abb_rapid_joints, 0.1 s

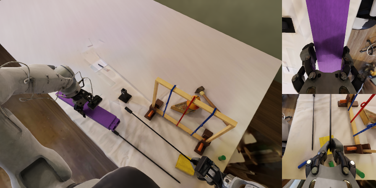R joints 43 -43 -61 -102 -23 -38 -16, 396 -103 105, 1 83 -56, 100 3 7, 5. L joints -88 -50 131 -108 54 -39 35, 254 455 108, 5 -34 -94, -99 -17 1, 82. Camera 177 17 868, 38 33 -86, 66 -75 0
T_ROB_R: MoveAbsJ [42.8,-43.3,-61.4,-102.3,-23.4,-38.0,-16.5], vmax, fine, tool0;
T_ROB_R: g_MoveTo 5.5;
T_ROB_L: MoveAbsJ [-88.2,-49.6,130.7,-108.4,54.2,-38.6,34.5], vmax, fine, tool0;
T_ROB_L: g_MoveTo 82.2;

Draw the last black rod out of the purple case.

T_ROB_R: MoveAbsJ [40.8,-48.1,-59.1,-108.4,-16.3,-26.3,-11.4], vmax, fine, tool0;
T_ROB_R: g_MoveTo 0.0;
T_ROB_L: g_MoveTo 42.2;
